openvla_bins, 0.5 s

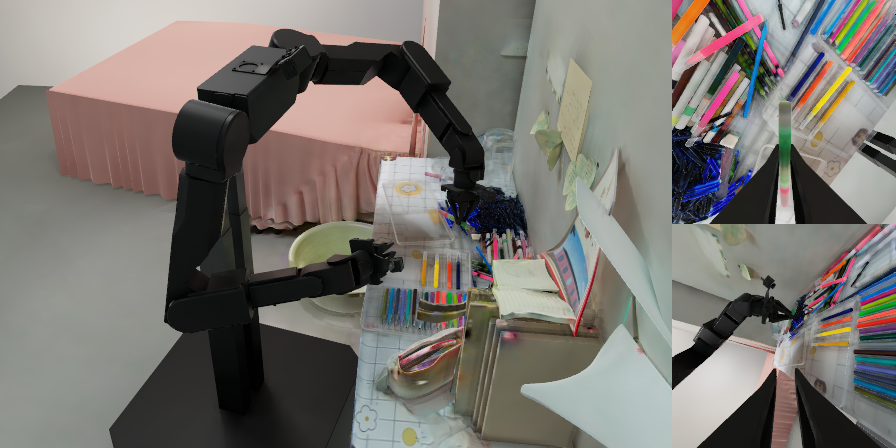R 122 57 1514, 68 -30 67, 20 95 22, 19. L 319 -10 1713, -5 95 32, -87 12 -47, 11. Base. Camera 1067, 0 -83 -56

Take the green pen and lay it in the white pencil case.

138 126 143 132 146 128 89 111 138 96 98 95 116 0 128 128 128
